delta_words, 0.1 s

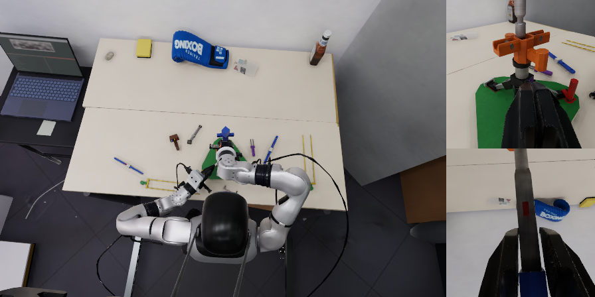R 17 824 317, -3 68 74, -100 -7 2, 18. L -27 956 260, 70 10 71, 71 0 -70, 0. Camera 1079, 1 94 33, 100 -1 0

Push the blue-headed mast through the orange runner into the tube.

R right 3 down 2 near 1 tipaway 0 close 18 L right 0 tipaway 0
